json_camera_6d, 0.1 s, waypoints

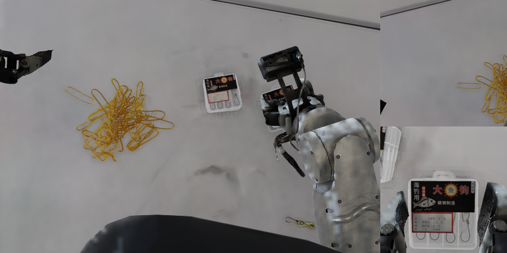R 172 -55 1013, -20 -37 91, 94 -33 7, 70. L -279 -145 855, 37 -60 71, 90 43 -10, 120. Camera 1032, 0 -23 -97
{"right": {"position": [0.172, -0.055, 1.013], "rotation": [-0.272, -0.867, -0.417, 0.941, -0.330, 0.072], "gripper": 0.070}, "left": {"position": [-0.279, -0.145, 0.855], "rotation": [0.244, -0.676, -0.696, 0.896, 0.432, -0.105], "gripper": 0.120}}

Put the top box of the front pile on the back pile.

{"right": {"position": [0.153, -0.062, 1.015], "rotation": [-0.280, -0.865, -0.418, 0.937, -0.341, 0.077], "gripper": 0.059}, "left": {"position": [-0.279, -0.145, 0.855], "rotation": [0.244, -0.676, -0.696, 0.896, 0.432, -0.105], "gripper": 0.120}}
